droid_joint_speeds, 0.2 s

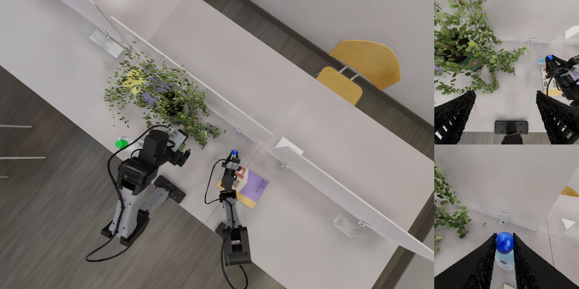R joints 43 113 44 53 20 4, 400 56 104, 90 35 -26, 37 -93 4, 27. L joints 13 77 98 -84 6 10, 272 277 316, 46 0 -89, 2 -100 1, 94. Camera 329 123 957, 6 4 -100, 60 -80 0

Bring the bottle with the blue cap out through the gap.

[0.20, 0.08, 0.06, 0.02, 0.10, 0.01, 0.77, 0.00, 0.00, 0.00, 0.00, 0.00, 0.00, 0.00]
